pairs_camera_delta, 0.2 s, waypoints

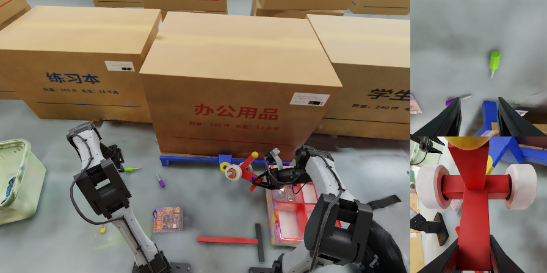R 193 165 760, -82 24 52, 54 3 84, 28. L -354 126 865, 24 51 82, -23 -79 56, 42. Camera 863, 1 -62 -79

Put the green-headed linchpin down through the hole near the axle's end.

R: position x=-1 y=+0 z=+0 rotation rx=+0.3 ry=-0.3 rz=+0.4 grip=-28 | L: position x=-3 y=+1 z=+34 rotation rx=-2.2 ry=-1.0 rz=-0.9 grip=-1
